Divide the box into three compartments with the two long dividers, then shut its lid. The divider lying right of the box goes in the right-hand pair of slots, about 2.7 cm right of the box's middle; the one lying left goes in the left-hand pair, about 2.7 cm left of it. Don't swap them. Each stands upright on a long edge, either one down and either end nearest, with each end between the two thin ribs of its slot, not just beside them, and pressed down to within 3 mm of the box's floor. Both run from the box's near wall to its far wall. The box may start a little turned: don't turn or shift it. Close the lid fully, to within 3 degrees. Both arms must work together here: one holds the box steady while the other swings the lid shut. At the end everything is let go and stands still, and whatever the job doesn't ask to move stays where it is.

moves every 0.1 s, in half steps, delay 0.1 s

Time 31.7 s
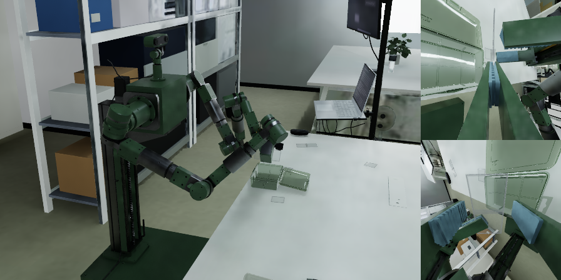C520 R564670670514571569478570432066e498678608 L558671677527562426478429432001e537696774 E500500

R485482454497508490491 L504502507523500493500
R481492447494516483491 L505504509530502490500
R480500444494518481488 L505502509538502488500
R478506444494518483490 L506504513546502485500
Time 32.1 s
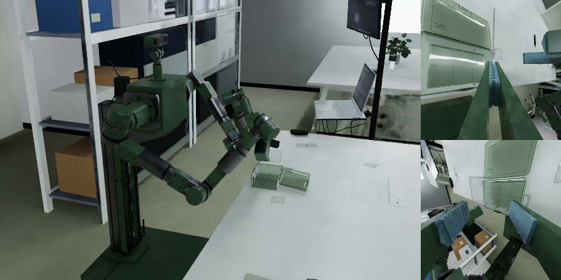C520 R561666661525571566480570432055e495680603 L559673679530574440475445420001e542687770 E500500

R479506448495518485489 L508504512548502485500
R480506452496516487491 L508506512546502485500
R483506459496512489491 L504502507542502486500
R486504463496512489493 L504502505540502487500e517430467
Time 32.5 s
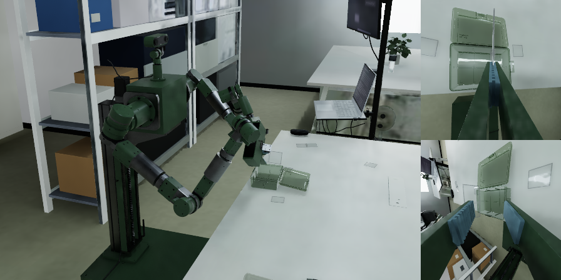C520 R556667650541570559479570432040e486687596 L561675682538587468469479407001e548673760 E500500

R488504468497510490494 L504508505529502491500e515448482
R489504474498508492495 L502510506519500494500
R491502480498506494500 L499520498510500497500
R493502483499506496500 L495530491
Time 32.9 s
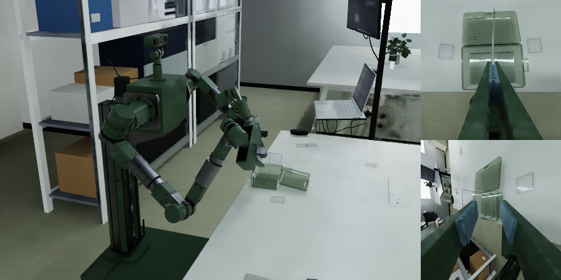C520 R554667644550568554480570432032e481691592 L561677683543589485467500406001e550664755 E500500

R498500492 L498516494
hold
hold
hold
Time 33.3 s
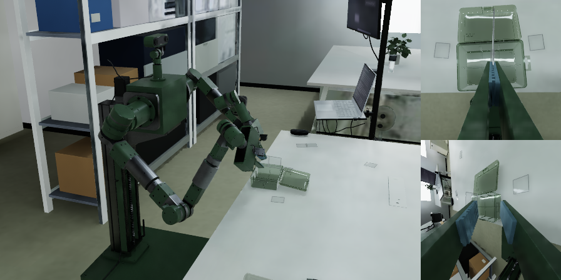C520 R553668642552567553479570432032e479692591 L560680682543589485466501406001e549665755 E500500

L497502499
L497506497
L497506497
L497506499500498500500
L497506499
L497506497
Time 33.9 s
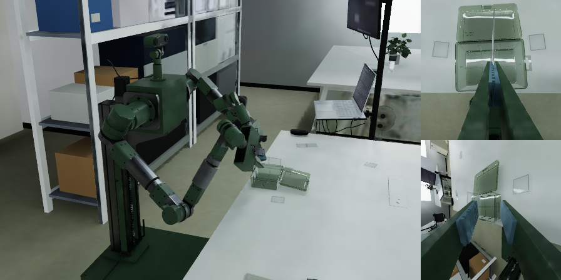C520 R553668642552567553479570432032e479692591 L560681681544589485467501406001e549666755 E500500

L497504497
L497502499
L499502498
L499504498
